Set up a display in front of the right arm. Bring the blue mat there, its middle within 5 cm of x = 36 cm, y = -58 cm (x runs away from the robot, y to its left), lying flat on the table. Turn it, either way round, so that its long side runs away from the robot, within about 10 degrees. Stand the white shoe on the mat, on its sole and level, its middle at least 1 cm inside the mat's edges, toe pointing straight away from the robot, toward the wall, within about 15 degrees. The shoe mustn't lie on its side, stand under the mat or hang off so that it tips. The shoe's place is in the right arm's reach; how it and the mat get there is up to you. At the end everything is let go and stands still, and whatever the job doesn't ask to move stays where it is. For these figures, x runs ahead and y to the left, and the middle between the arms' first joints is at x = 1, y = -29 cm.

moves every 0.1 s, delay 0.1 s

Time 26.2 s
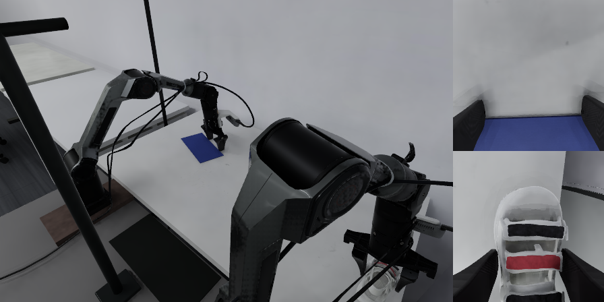C535 R576625313514598487575481436054 L488643462511599505546500411089

L463518461489525515500
L462519463489525515500
L451520456489532516500
L446518457490536515500
L451518467491528512500
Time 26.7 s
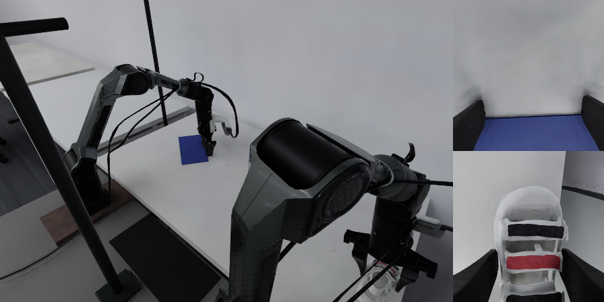C535 R576625313514598487575481436054 L479643454503600499516499401089

L456518475493522509500
L461516480494517507500
L464512485494511507500
L468513488494506507500
L472513490494503507500
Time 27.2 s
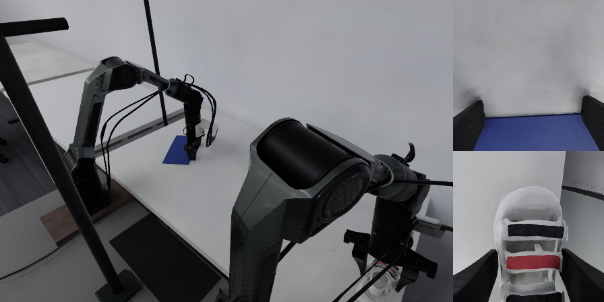C535 R576625313514598487575481436054 L468643449499600499488498401089

L475514491494501506500
L476514491494501506500
L477514491494501506500
L477514490494501506500
L478514490494501506500
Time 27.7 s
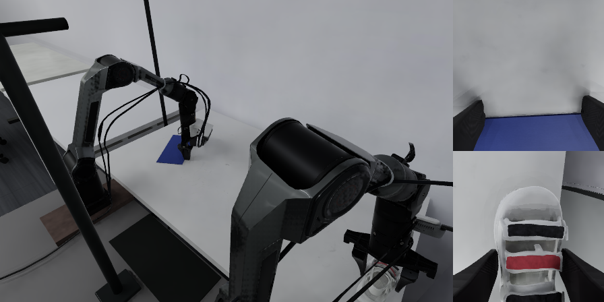C535 R576625313514598487575481436054 L463643450498600499485498401089

L481514490494500506500
L484515489494500506500
L485514489494500506500
L485514489494499506500
L500500500500500500500
L500500500
L499502499
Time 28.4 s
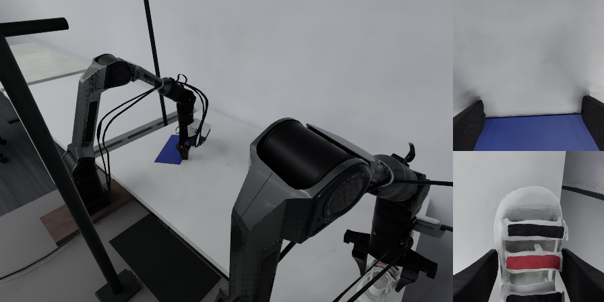C535 R576625313514598487575481436054 L462643450498600499483499401089

L498502497
L497503496498499502500
L497503495497499502500
L497503495497499502500
L498502496
L498502497
L498502497
L499502498
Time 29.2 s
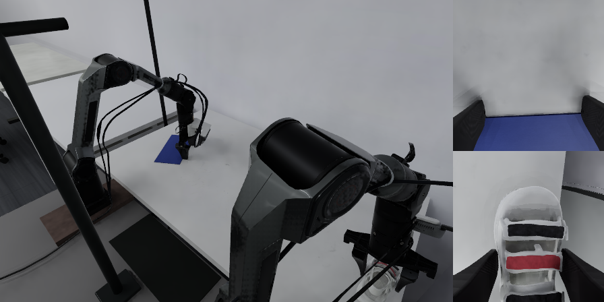C535 R576625313514598487575481436054 L462643450498600500483500402089

L500502498
hold
hold
hold
L500494500
